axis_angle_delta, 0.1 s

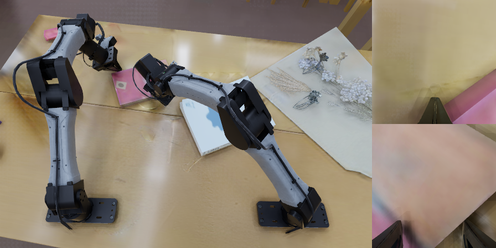R 425 113 26, 48 20 -85, -45 -78 -44, 55. L 542 286 20, 16 -43 -89, 0 -90 44, 0. Camera -77 -1 732, 46 1 -89, 2 -100 0

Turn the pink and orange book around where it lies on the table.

right position: 0.3 -0.3 0.2; rotation: -0.28 0.04 -0.96 0.1; gripper: 5.5
left position: -0.1 0.1 -0.2; rotation: -0.90 -0.42 -0.12 0.9
